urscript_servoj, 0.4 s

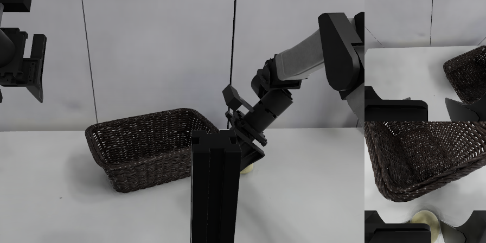R joints 10 139 107 -50 -39 -75, 461 -148 21, 0 64 -76, 100 -3 -2, 64. L joints -1 73 72 -42 0 1, 336 299 241, 74 -1 -68, -2 -100 0, 74. Camera -258 13 472, 90 -2 -43, -3 -100 0
servoj([0.1722, 2.4231, 1.8693, -0.8739, -0.6849, -1.3151]) # right
rq_move(34) # right
servoj([-0.0134, 1.2670, 1.2519, -0.7309, 0.0066, 0.0111]) # left
rq_move(2) # left

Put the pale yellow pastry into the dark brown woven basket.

servoj([0.1711, 2.4233, 1.8651, -0.8694, -0.6724, -1.3127]) # right
rq_move(58) # right
